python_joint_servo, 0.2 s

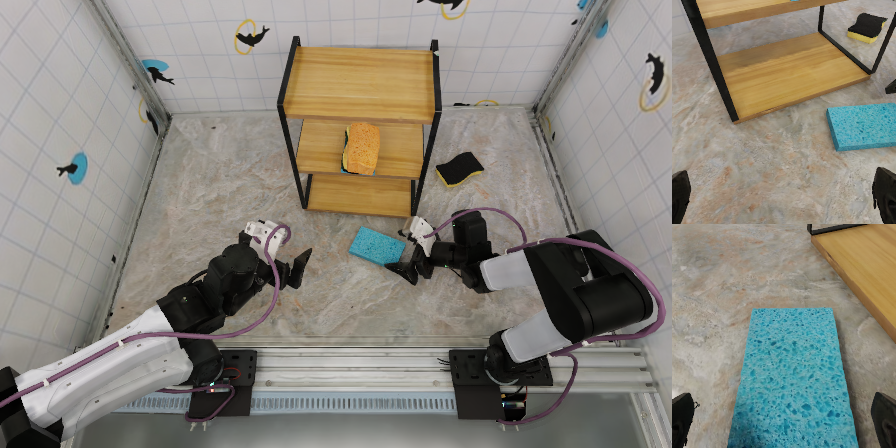R joints 17 90 17 33 -44 -27, 257 -108 48, 34 82 -46, 92 -40 -4, 93. L joints -50 40 22 -10 -18 -9, 218 128 169, 78 -45 -44, -50 -87 0, 96. Camera -121 2 845, 49 4 -87, 0 -100 -4
right.servo_j([0.295, 1.566, 0.304, 0.578, -0.773, -0.464])
right.gripper.move(0.093)
left.servo_j([-0.879, 0.695, 0.390, -0.174, -0.314, -0.155])
left.gripper.move(0.096)

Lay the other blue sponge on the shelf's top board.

right.servo_j([0.335, 1.693, 0.314, 0.755, -0.715, -0.415])
right.gripper.move(0.094)
